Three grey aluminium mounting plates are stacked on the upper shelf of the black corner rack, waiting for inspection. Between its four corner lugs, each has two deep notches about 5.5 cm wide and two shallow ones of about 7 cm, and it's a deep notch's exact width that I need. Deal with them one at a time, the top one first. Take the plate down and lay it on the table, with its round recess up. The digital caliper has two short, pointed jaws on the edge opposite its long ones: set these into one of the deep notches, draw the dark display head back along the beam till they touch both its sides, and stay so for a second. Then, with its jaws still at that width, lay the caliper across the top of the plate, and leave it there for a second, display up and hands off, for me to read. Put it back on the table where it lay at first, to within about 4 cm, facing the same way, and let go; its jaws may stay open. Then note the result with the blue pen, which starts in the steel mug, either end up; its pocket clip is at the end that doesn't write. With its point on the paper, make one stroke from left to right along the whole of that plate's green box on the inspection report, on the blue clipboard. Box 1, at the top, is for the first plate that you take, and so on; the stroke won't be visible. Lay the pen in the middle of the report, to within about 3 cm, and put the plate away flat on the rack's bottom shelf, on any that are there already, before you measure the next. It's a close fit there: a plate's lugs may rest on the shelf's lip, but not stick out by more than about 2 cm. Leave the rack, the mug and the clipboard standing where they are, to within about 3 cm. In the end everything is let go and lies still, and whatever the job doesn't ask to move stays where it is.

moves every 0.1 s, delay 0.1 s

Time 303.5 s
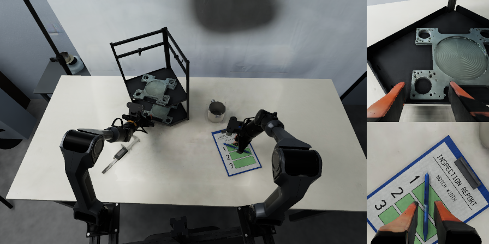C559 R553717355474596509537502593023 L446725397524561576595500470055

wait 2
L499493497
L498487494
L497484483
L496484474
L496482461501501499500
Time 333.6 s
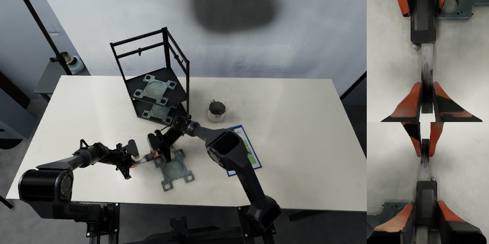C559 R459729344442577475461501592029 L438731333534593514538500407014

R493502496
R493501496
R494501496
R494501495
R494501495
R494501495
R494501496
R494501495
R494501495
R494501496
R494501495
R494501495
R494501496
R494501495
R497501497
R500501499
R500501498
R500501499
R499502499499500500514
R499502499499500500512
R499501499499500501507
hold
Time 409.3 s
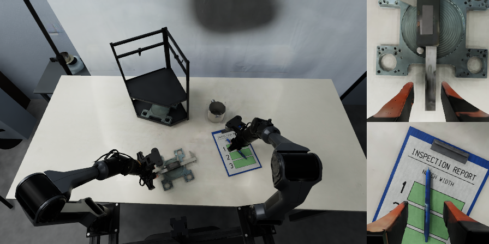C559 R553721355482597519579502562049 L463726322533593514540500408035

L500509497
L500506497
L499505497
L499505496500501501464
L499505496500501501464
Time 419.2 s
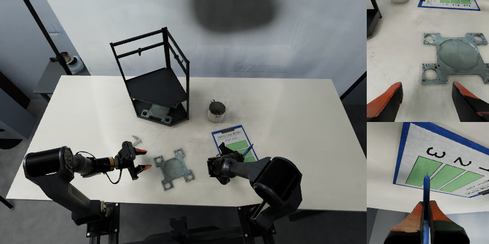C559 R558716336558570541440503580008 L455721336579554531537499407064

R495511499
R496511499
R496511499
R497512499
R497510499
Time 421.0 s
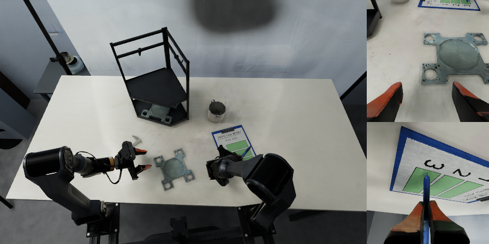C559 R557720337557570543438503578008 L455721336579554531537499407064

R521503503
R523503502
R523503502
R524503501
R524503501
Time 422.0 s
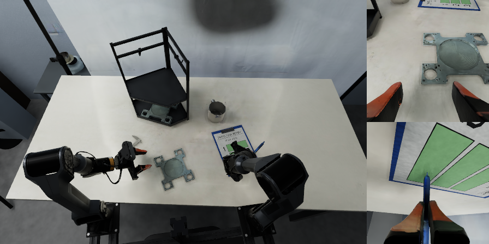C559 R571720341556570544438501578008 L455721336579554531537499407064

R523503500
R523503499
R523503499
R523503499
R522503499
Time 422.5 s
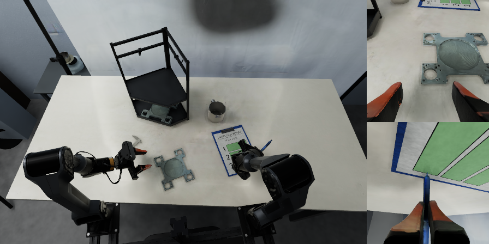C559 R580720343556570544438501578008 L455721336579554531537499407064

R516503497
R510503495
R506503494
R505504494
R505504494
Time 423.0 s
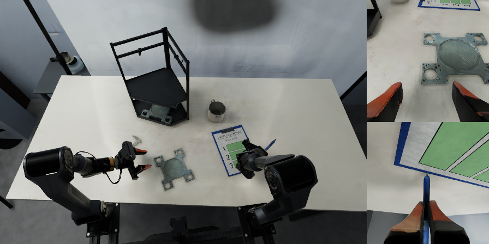C559 R583720344556570544438501578008 L455721336579554531537499407064

R505503494
R505504494
R505504494
R505496494
R505488494
R503485495500506503493
R500484499503511506493
R495488505507521511493
R492492507509528514493
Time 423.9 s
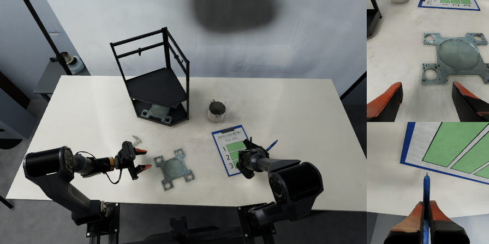C559 R583718343555574540443498582008 L455721336579554531537499407064

R489496508510534517493
R487500507510538519493
R486502506511540520493
R485502506511541521493
R485503506511541521493
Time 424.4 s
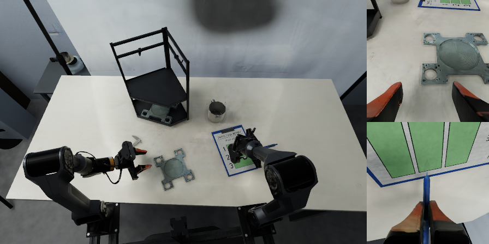C559 R576718347551582526489476596008 L455721336579554531537499407064

R486502507511541521493
R486502507511541521493
R485502507511541522493
R485502507511542522493
R483502509511541522493
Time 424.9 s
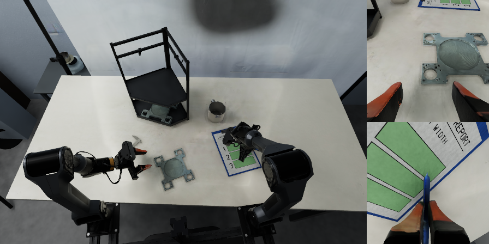C559 R569720350537591516548467581008 L455721336579554531537499407064

R482503511512541523493
R481502512512540523493
R481502514513540523493 L506504500
R481501515513540523493 L512509501
R482500515513538522493 L519515500
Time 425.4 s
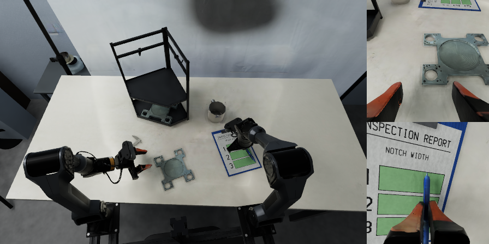C559 R563723352521597514588476542008 L455721336579553531537499407064

R483500514512536521493 L524520499
R487503511509529517493 L520518498
R491504509507523513493 L515515498
R495507507505515508493 L510513498
R498510505504509505493 L507513497
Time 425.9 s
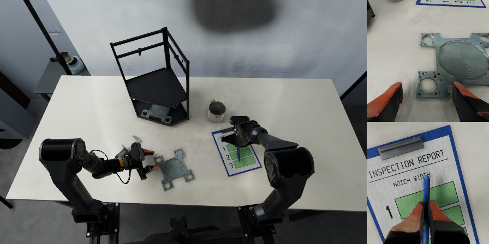C559 R556725356505597522600495496008 L462726337578554532537500407064

R500512504503505503493 L505510496
R500512503502503502493 L503506496
R501507503 L502503496
R502502504 L502503495
R502498504 L502503495
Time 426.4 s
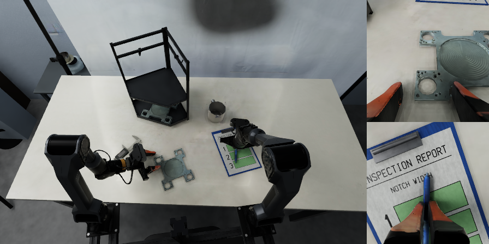C559 R555730357503597524599499488008 L464729337578554532538500408064

R502498503 L502503495
R502498502 L502502496
R502498503 L501502497
R502498503 L501501498
R501499502
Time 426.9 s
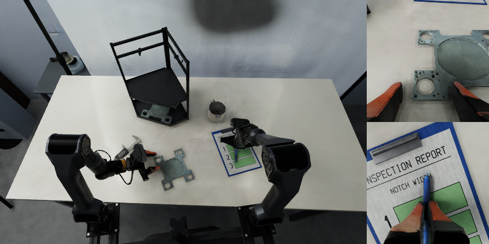C559 R556730357503597524599500488008 L464729337578554531537499407064

R500499502
hold
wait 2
R500499501500500500517 L500500500
R500499501500500500517 L500501500
R500499501500500500512 L500501500500499500467
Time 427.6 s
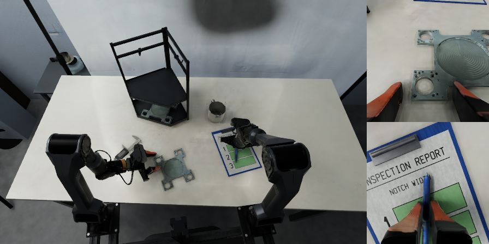C559 R556730357503597525599500488011 L464729337578554531537499407064

L500501500500499501467
L500500500500500501482
L499500501500500500488
L499501500500500500488
L499501500500500501488
R500489499
R500478499
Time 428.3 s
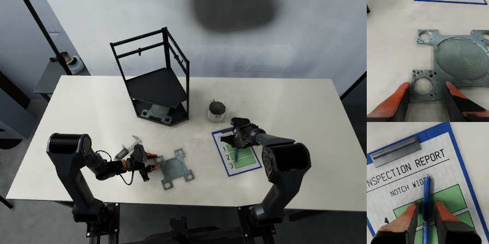C559 R556730358503597525599500488023 L465730337578554531538499407044

R500463494504497500500 L499490500
R499454490509495501500 L499480500
R499446481516491502500 L495474507499496500490
R499442473520489502500 L492471513499491498490
R499451474518490501537 L483471530500481497490
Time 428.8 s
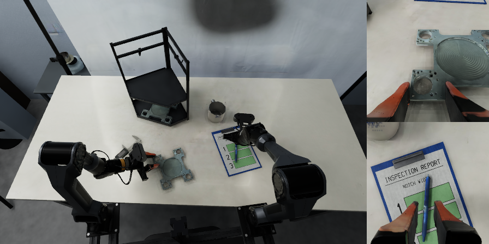C559 R556712355501593538600502494023 L463726336576557532539500408044

R498460481516491501537 L474471545501473496490
R499478489509494501522 L466473557501466496490
R499491494504497501500 L461474564502462496490
R499499497 L461479563502462496490
R499501497 L464483559503464496490
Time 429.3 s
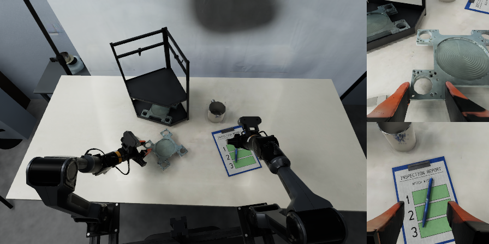C559 R555699350496585552600503503059 L452719353558559557570500429044

R500501497 L469486556504468497490
R499500498 L472489555504471498490
L481492556504477498490
L489493558504482498490
L499491553504489497490
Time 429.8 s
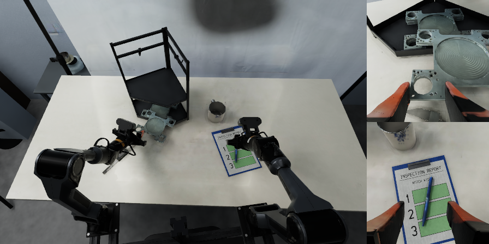C559 R555700349496585552600503503059 L441719371532559574592501460044

L506489548505494497490
L507488533505497498490
L506488520505499498490
L504487512504499498490
L503486510504499498490
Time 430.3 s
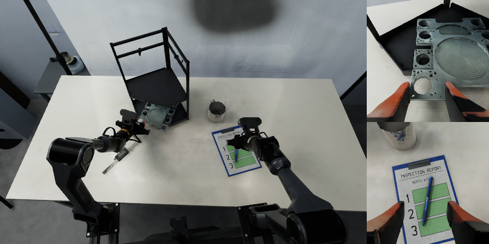C559 R555700349496585552600503503059 L441721385525560576595501468044

L503486510505499498490
L503486510505499498490
L502487509505500498490
L502489507504500498490
L501492505503500498490
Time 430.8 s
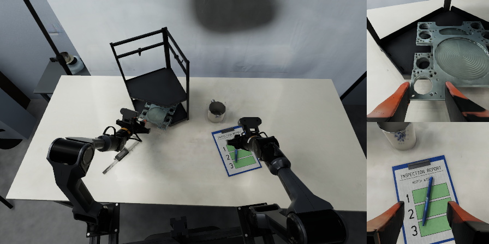C559 R555700349496585552600503503059 L442720386525558577595501469044

L500494503
L500496502
L500497501
L499498501
hold
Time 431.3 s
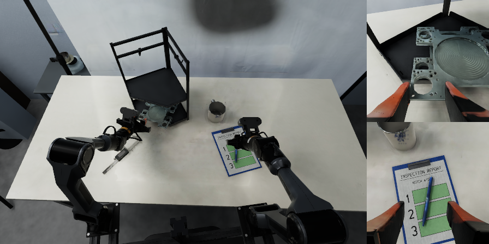C559 R555700349496585552600503503059 L443719387526557578595500468044

hold
hold
hold
L501501507
L503503515501499500490
L505506520
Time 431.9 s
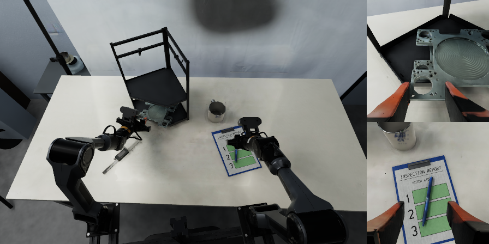C559 R555700349496585552600503503059 L443717389526555579595500468044

L504511518
L504512514
L504511509499500501490
L504512505
L504513504
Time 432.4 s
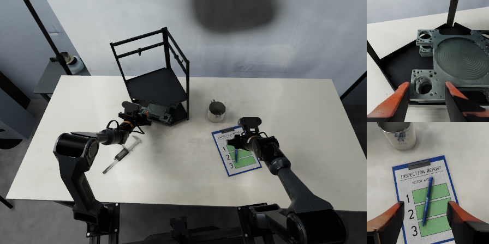C559 R555700349496585552600503503059 L444718396525553581595500470044

L505512504
L504512503
L504513500
L503514499
L503511498
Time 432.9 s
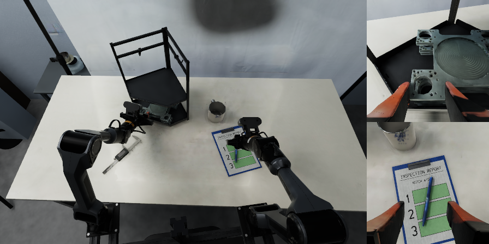C559 R555700349496585552600503503059 L444721398525554581595500470044

L503509498
L503507498
L503507498
L503507497
L503507498
L502506498
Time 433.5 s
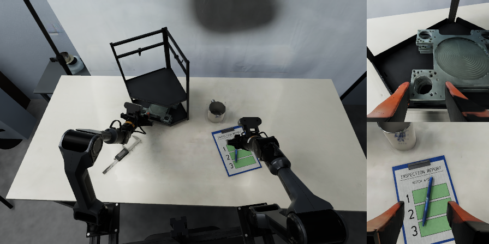C559 R555700349496585552600503503059 L444722398525554581595500470044

L501504498
hold
hold
L500501499500500500514
L500501499500500500512
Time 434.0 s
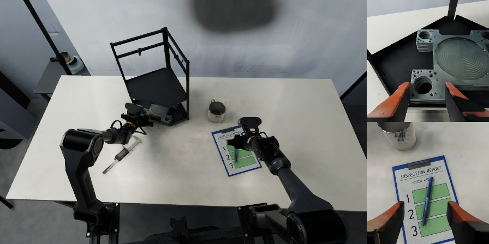C559 R555700349496585552600503503059 L445723398525554580595501470044

L500502499499500500508
L500505497
L500506496497500500500
L500506497
L499498494
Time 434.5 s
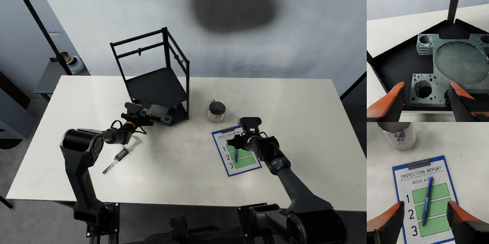C559 R555700349496585552600503503059 L445722398525553581595500470055

L498491492
L496487485
L494487478
L489486463
L486483452
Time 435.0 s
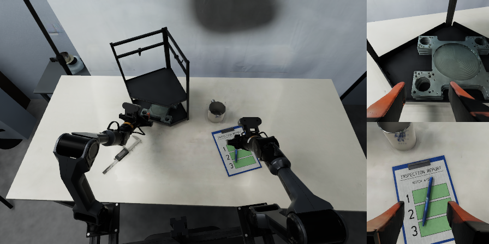C559 R555700349496585552600503503059 L444717394525553581595500470055

L484481446
L482480445
L484484453499500501540
L487489462499500501540
L492496478499500501529
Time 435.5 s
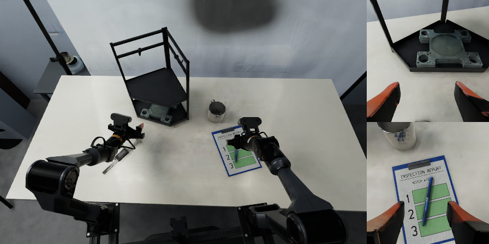C559 R555700349496585552600503503059 L438708374526553581595500470080

L495500489499500501509
L496502495
L497503497
L497504497
L497504497
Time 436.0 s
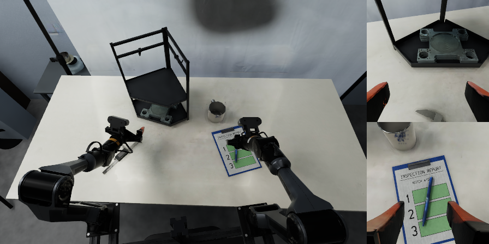C559 R555700349496585552600503503059 L437706370526553581595500470098

L497503498
L498502499
hold
hold
hold
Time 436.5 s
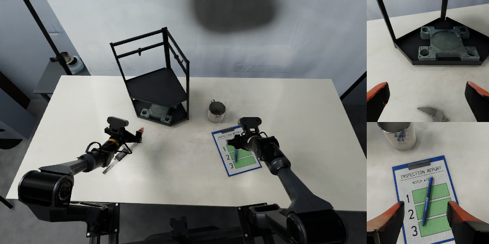C559 R555700349496585552600503503059 L436707370525553581595501470098

hold
hold
hold
hold
hold
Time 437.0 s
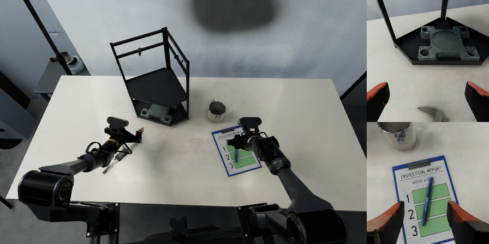C559 R555700349496585552600503503059 L436707370525553581595500470098

hold
hold
hold
hold
hold
